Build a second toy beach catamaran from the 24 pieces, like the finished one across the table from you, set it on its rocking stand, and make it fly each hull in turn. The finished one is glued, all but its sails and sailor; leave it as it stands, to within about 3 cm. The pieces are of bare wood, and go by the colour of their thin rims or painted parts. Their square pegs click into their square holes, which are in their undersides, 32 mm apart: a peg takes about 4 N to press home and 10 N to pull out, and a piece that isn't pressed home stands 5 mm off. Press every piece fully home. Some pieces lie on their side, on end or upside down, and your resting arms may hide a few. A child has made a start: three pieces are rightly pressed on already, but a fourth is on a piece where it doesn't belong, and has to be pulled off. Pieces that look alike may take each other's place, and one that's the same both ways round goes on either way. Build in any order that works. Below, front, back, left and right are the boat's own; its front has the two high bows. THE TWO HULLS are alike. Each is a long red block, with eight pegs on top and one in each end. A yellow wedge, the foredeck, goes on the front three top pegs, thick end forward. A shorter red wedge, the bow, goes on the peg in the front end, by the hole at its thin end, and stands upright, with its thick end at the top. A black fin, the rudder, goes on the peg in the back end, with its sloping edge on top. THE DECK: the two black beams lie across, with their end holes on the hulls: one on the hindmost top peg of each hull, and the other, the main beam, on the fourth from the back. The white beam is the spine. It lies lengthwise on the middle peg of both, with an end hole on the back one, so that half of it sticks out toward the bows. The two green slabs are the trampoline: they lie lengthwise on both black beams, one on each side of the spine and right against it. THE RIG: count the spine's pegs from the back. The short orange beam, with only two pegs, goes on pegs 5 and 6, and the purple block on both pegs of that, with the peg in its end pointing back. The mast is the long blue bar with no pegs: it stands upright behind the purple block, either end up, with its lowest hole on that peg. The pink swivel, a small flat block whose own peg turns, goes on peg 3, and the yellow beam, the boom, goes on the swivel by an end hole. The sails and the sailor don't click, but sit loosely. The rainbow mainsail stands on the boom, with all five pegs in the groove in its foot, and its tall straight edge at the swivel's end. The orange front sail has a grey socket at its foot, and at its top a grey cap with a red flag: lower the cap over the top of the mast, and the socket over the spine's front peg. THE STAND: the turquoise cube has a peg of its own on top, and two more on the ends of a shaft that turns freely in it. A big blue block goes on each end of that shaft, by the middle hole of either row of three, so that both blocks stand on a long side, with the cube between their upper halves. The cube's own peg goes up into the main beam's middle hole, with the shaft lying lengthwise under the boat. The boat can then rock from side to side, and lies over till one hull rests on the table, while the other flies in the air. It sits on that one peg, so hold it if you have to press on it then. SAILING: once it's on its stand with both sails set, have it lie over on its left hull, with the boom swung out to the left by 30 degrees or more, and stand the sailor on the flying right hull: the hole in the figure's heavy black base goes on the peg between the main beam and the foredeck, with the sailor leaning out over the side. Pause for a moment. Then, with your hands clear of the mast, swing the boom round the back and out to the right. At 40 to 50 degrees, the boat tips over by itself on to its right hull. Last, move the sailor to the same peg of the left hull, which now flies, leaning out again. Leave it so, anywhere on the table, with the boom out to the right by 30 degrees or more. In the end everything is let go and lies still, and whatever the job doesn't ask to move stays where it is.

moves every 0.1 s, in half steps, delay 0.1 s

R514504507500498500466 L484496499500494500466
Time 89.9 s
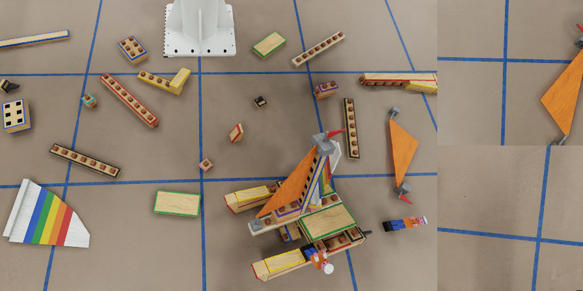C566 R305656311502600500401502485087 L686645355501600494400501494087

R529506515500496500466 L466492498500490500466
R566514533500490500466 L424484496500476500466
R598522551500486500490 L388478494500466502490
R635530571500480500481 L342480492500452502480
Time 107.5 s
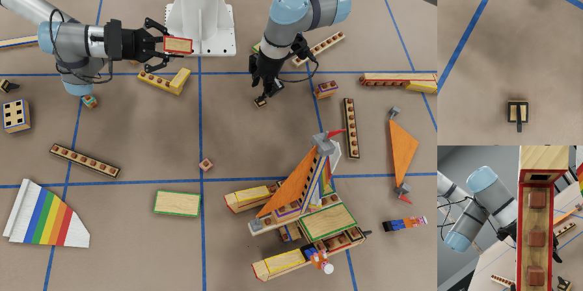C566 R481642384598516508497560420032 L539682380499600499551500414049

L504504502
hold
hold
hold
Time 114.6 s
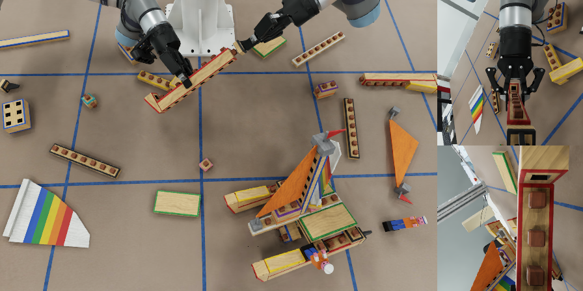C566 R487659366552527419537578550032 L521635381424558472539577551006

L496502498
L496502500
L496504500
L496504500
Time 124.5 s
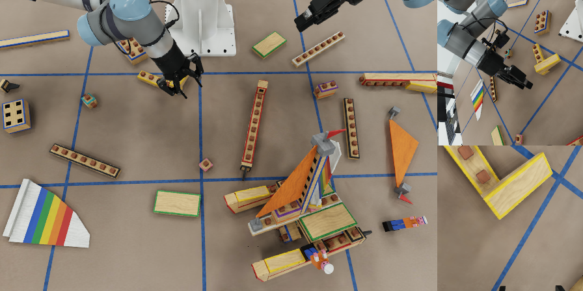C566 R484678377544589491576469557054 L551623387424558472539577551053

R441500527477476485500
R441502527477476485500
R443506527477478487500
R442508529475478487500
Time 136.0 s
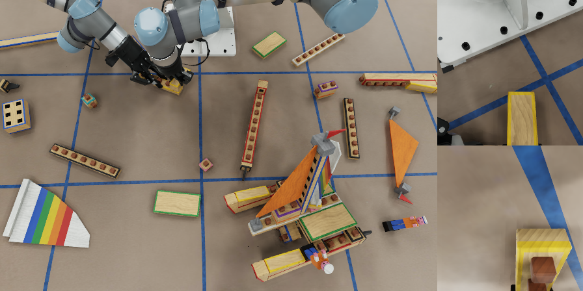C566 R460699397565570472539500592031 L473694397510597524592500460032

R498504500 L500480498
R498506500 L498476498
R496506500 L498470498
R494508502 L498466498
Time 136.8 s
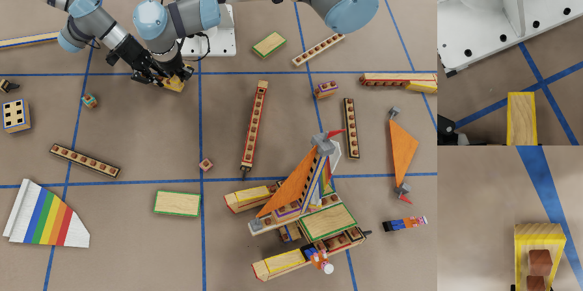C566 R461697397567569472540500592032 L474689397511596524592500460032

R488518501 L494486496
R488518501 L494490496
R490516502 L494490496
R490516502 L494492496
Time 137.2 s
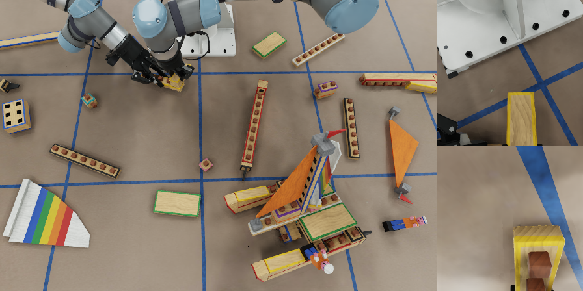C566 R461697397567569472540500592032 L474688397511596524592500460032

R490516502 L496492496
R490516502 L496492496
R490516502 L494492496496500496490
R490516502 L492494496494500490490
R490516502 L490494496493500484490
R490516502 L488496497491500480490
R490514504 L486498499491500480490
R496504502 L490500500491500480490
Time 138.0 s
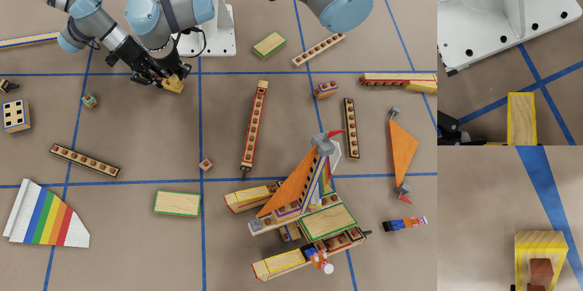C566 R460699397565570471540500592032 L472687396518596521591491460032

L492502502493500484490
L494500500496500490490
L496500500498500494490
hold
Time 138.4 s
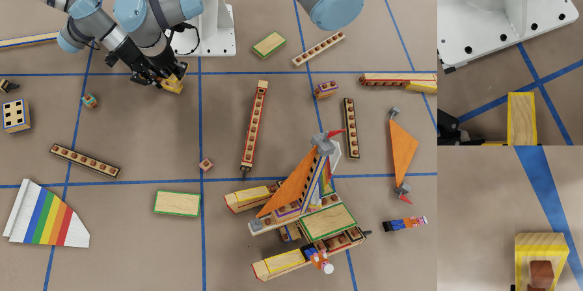C566 R460699397565571472540500592032 L472687397523596519591486461032

hold
hold
hold
hold
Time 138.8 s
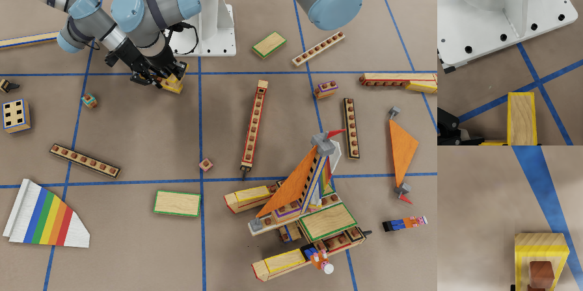C566 R460699397565571472540500592032 L472687396524595519591485461032

hold
hold
R500500500500500498540 L502492500500502500490
R500500500500500500540 L504484498500504502490
R500500500500500500540 L516484493502520506490
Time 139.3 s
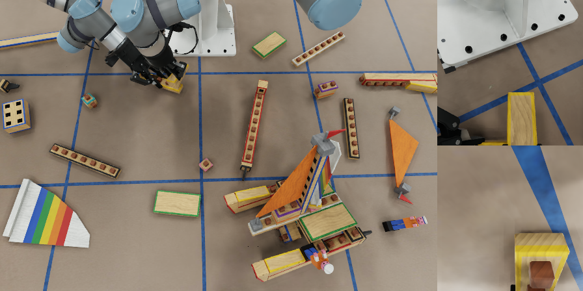C566 R460699397565570472539500592036 L471686397524595519591486460032

R498502500500500500540 L529488485502536510490
R488490505500500500540 L537498482502544510490
R476478509500500500530 L541504478501546512490
R447458511500504500516 L551510472503558514490
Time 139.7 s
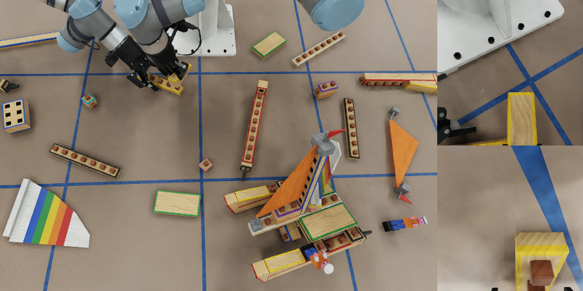C566 R458698397565570472539500592076 L475686395522596516583490446032

R425442512500506500513 L560514469503570516490
R380436496500518500505 L580516460505594520490
R345434480500528500500 L596518455505614524490
R314436463500536500500 L611514451503630524490
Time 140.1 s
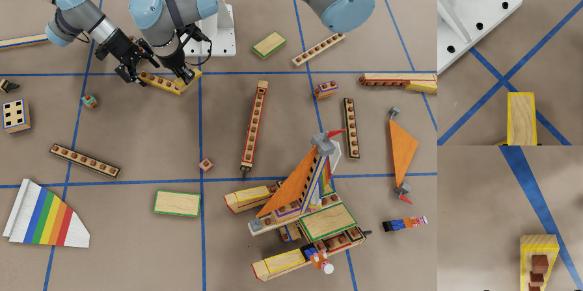C566 R448692398564570469543500590085 L482687392520597511564496424032

R294438450500544500500 L619508450501642524490
R281444441500548500500 L625500450499648522490
R275448437500550500500 L627492452497652520490
R271456435500550498500 L628482454495654516490
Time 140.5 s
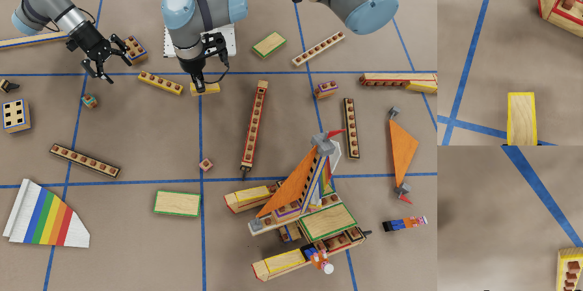C566 R423686392557571458559500581085 L496689386513599502510501401032

R269464435498550498500 L628474456491656512490
R267474434498552498500 L630462460490656507490
R265482434498552500500 L630454464486656503490
R263496432500552500500 L628444468484654499490
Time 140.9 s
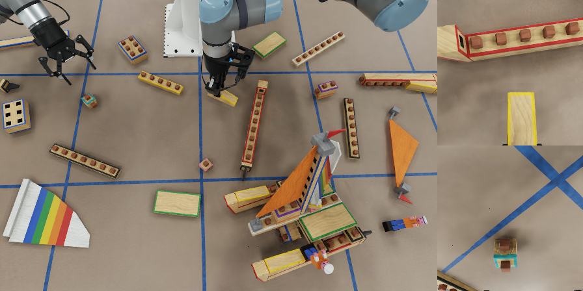C566 R392682383546570445577500564085 L513685380505599491441496419032

R263504432500552500500 L628436472480654495490
R279508437500548500500 L621430476478648491490
R291512440500546500500 L617426478479644489490
R320510449500540500500 L603430483479628487490
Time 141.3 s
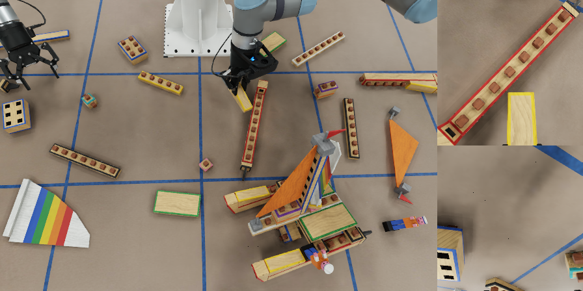C566 R368683376535570438587500549085 L525678378500598483407493463032

R346510456500534500500 L591436486481614487490
R381508468498526500500 L573460490483590489490
R411506476498518500500 L559482491484572491490
R443502485498512500500 L540512494488548493490
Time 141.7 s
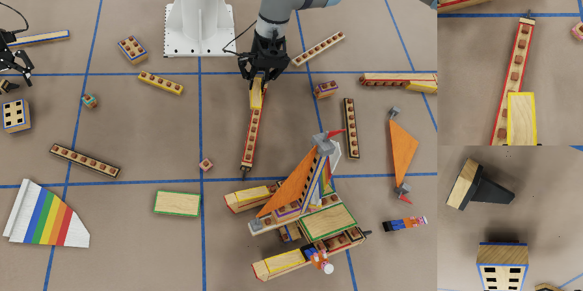C566 R350684371526570434593500537085 L536672377495597476400497508032

R466500490500508500500 L526536495492532496490
R482500493 L516560501496518498490
R490500496 L512582509498510498490
R494500498 L507578512
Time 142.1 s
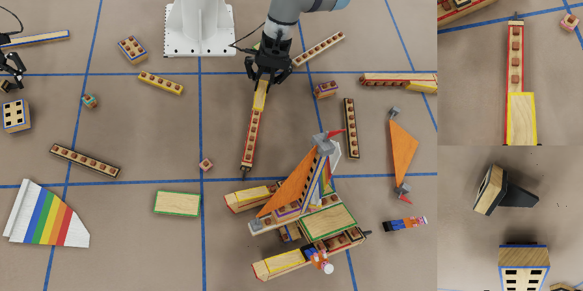C566 R347684370525570433594499534085 L538677376493596474402499521032

R496500500 L507568514
L506548510
L506530508
L504516504
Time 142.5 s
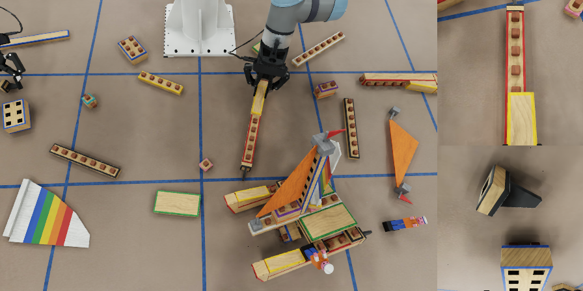C566 R346684370524570433594500533085 L539684378493596474402499522032

L504508502
L504504500
hold
hold
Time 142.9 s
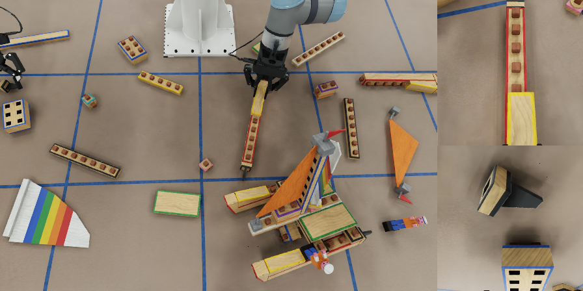C566 R346684370524570433594500534085 L539685378494596474402500522032

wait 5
L502500504502500496490
L504502508506500492490
L506504510506500492490
L502502510504500494490
L502502508
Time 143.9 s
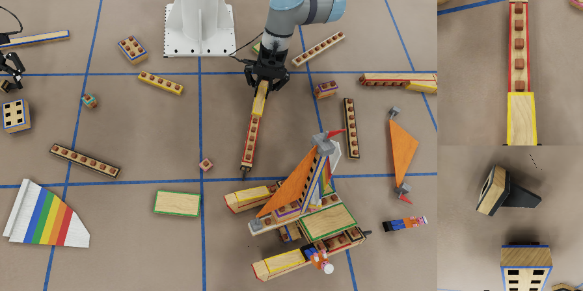C566 R346684370524570433594500534085 L540686379497597476402502522032

L500502506
L498502506
L498504504
L498504504
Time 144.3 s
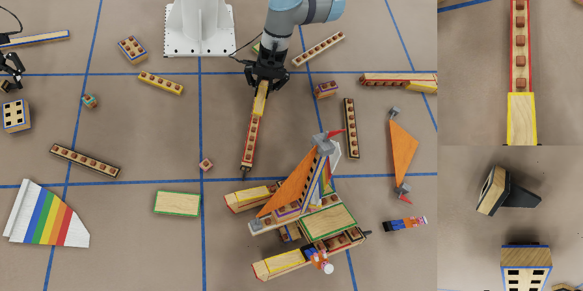C566 R346684370524570433594500534085 L540687380497597476402502522032

L500504504
L500506504
L502506504
L502506504
L502508504
L500508502
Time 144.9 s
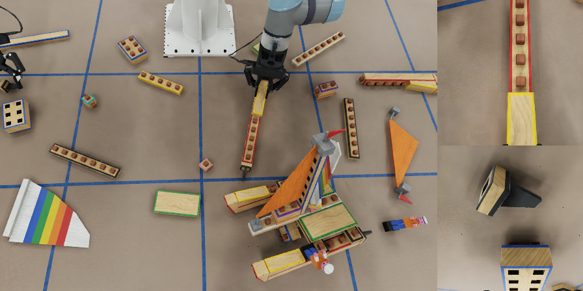C566 R346684370524570433594500534085 L540687380497597476402502522031

L498510500
L498510500
L496510500
L496510500
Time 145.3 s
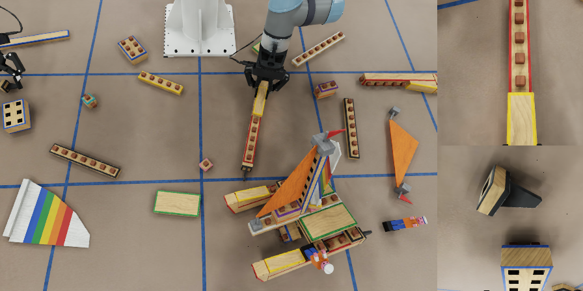C566 R346684370524570433594500534085 L541688380497597476402503522031

L496510500
L496510500
L498510502
L498510502
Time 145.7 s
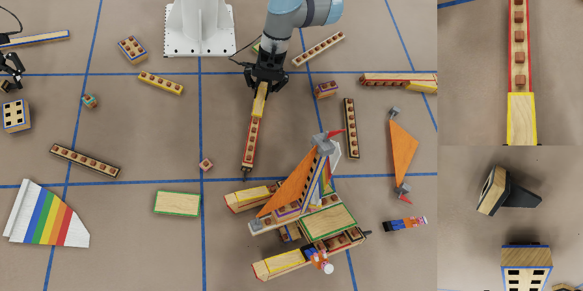C566 R346684370524570433594500534085 L540689379497597476402502522031

L498510502
L498508502
L498506502
L500500500
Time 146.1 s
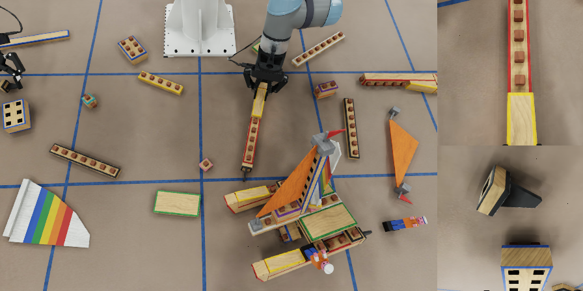C566 R346684370524570433594500534085 L540690379497597476402502522031

hold
L500498500
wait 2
R502512494 L500498500500500500540
R503524488 L500498500500500500540
R505542476 L500498500500500500540
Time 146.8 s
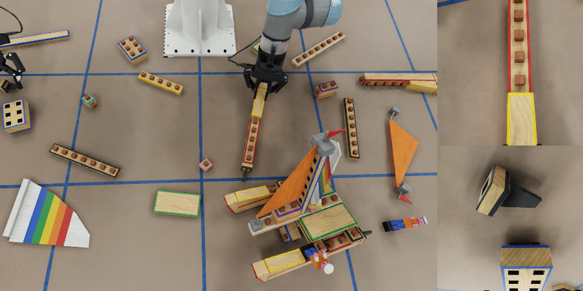C566 R346685370524570433594500534085 L540690379497597476402502522031

R510556466500498500500 L500498500500500500540
R512562459 L500482504500500500540
R516562453 L500466508500500500527
R516552459 L493448516498504502512
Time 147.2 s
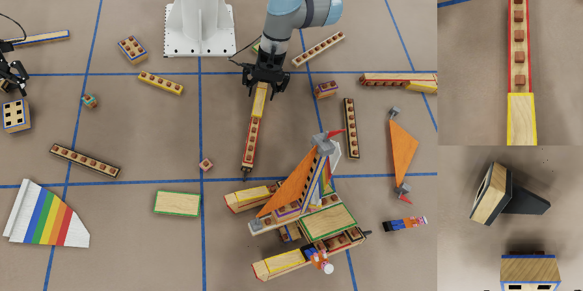C566 R347692366524570433594500534085 L540689379497597476402503522071

R514540465 L485434519494506504508
R509526474 L447428527481520511500
R505516484 L408426534469532517500
R502508492 L360430537455550526500
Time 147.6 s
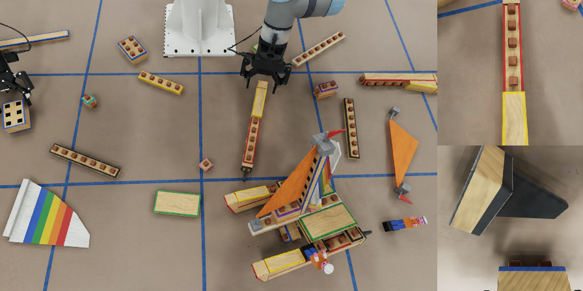C566 R349696362524570433594500534085 L537681382493596472404501526079

R502504496 L322432541444562531500
L296436544436570535500
L283438547432574539500
L291444546434570537500
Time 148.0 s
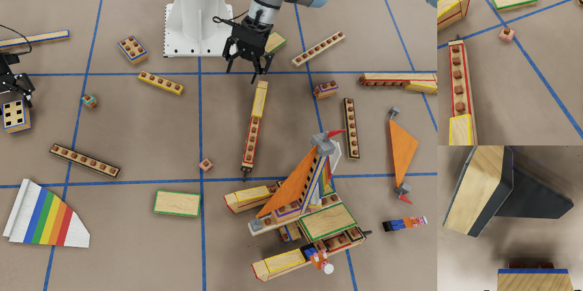C566 R349697362525570433594500534085 L511672387468582453417498555079

L304448544438566535500
L334456540446556529500
L358464535453548526500
L393472527465538520500
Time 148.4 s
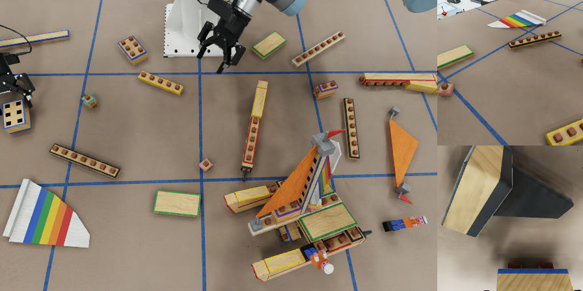C566 R349697361525570433594500534085 L492667391447566447431503573079

L419480520473528515500
L449488514484518509500
L470494509490510506500
L484498505494506504500
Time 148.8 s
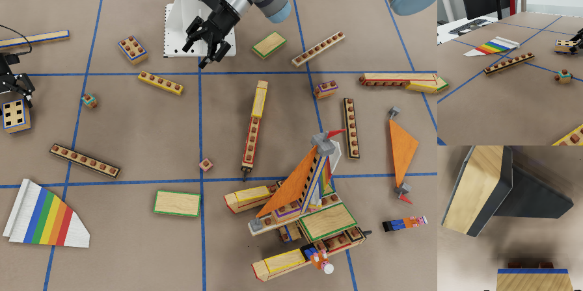C566 R349697361525570433594500534085 L483664393437557447440507579079

L492500504
L496502504
L498502502
L498502502
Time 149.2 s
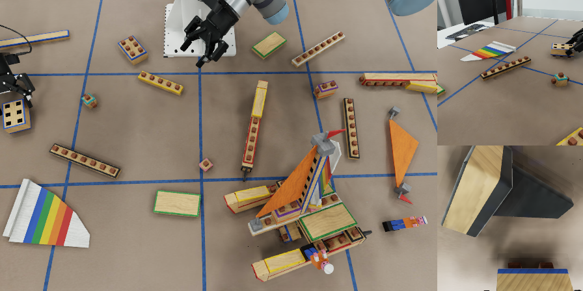C566 R349697361525570433594500534085 L482664394436556447441508580079

hold
hold
hold
hold
R498500500500500500460 L500502500502498498500
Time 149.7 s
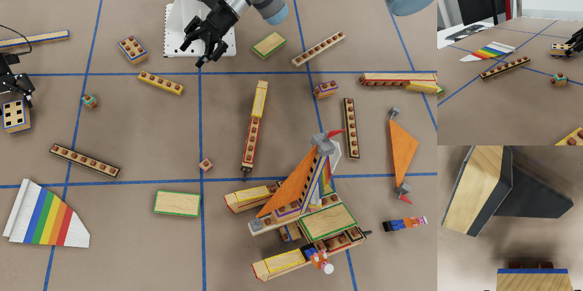C566 R349697361525570433594500534085 L482664394436556447441508580079

R498500500500500500460
R498500500500500500460
hold
R498500500500500500460
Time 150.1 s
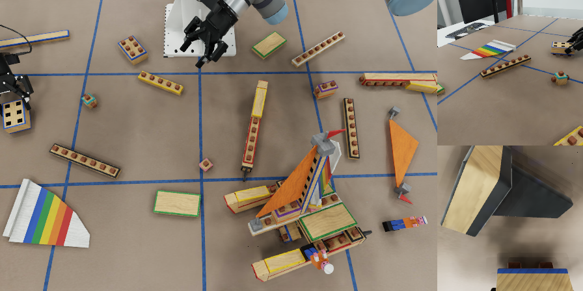C566 R349697361525570433594500534064 L482665394437557447440508580079

R498500500500500500460
R498484500500500500460
R500468500500500500460
R520448503506504498490
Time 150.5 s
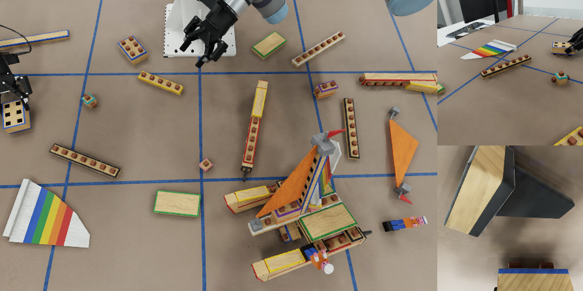C566 R349695362525570433594500534064 L482664394437557447440507580079

R542434508514508497490
R589422518533518490490
R631412526549526484490
R669404534563536479490
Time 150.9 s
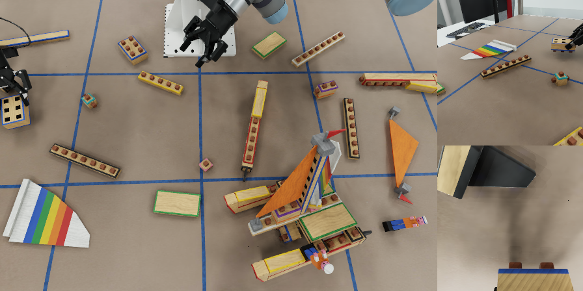C566 R355688363524575438595495530064 L482664394437557447440507580079

R694398540573540476490
R710396544579544472490
R724396547584546470490
R730402549586548470490
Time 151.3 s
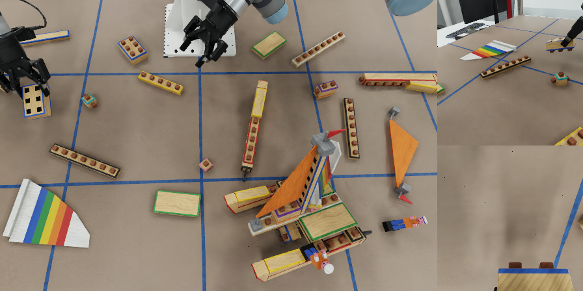C566 R382676368524590463597477506064 L482664394437557447440507580079

R734406550588548470490
R738416550590550470490
R742426550590550470490
R746438550592550468490
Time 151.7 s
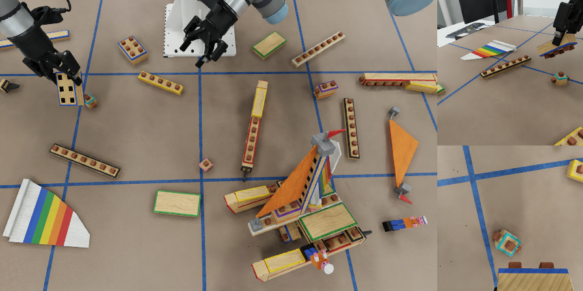C566 R406668373530595489593469479064 L482664394437557447440507580079

R750450550592550468490
R750466550592550468490
R750476550594550471490
R736484548587546472490
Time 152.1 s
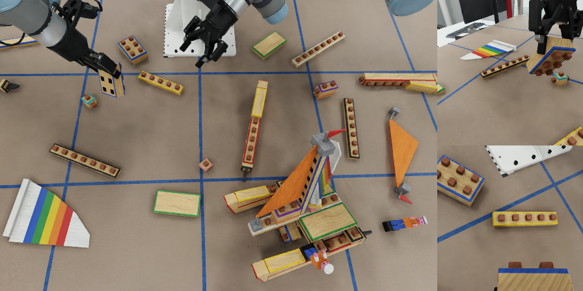C566 R436664380543589517580470448064 L482664394437557447440507580079

R722488545583544474490
R692492539573536478490
R665494534563532479490
R625494528547524484490
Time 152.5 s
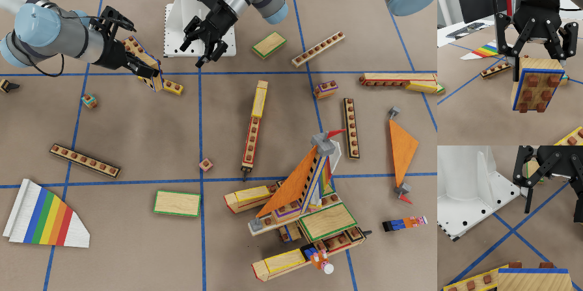C566 R464663385559573536565485426064 L482664394437557447440507580079

R595496521535518488490
R561496515522510493490
R538496510514506497490
R522496505508502498490
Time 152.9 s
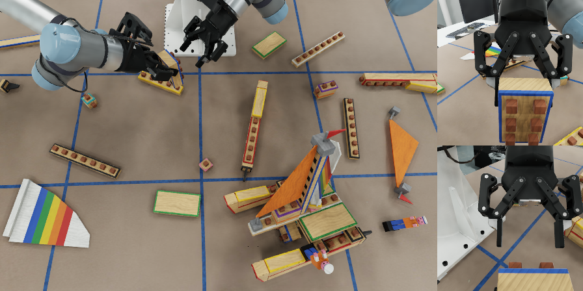C566 R472662387563566541560491421064 L482664394437557447440507580079

R512498505
R508498502
R506498502
R504498502
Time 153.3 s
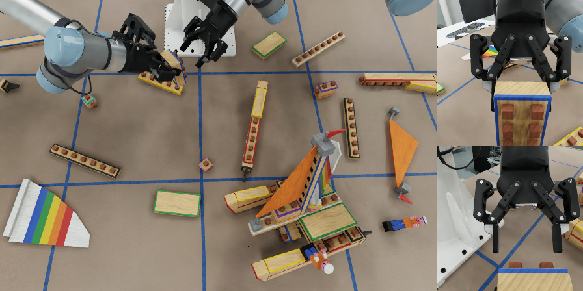C566 R473662387563565541560492420064 L482664394437557447440507580079

hold
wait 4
L490504494
L481508485
L465516472
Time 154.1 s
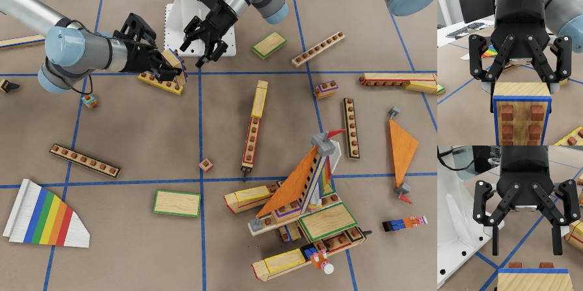C566 R474662387563565542560492420064 L481665394437557447440507580079

L452522460
L446530455
L444534453
L454532460
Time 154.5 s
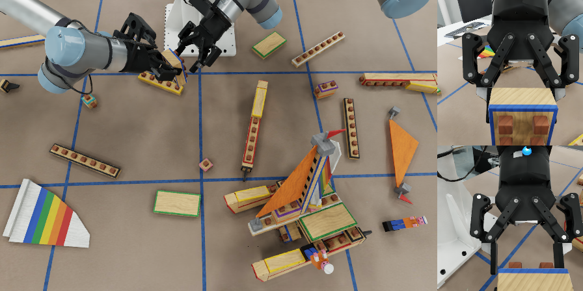C566 R474662387563565542560492420064 L475668389437557447440507580079

L464528466
L475518477
L485512485
L491506490
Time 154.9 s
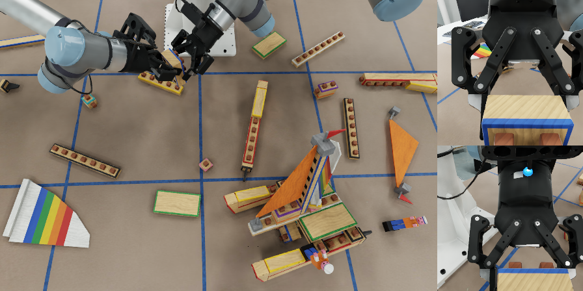C566 R474662387563565541560492420064 L472671386437557447440507580079

L496502494
L498500496
hold
hold
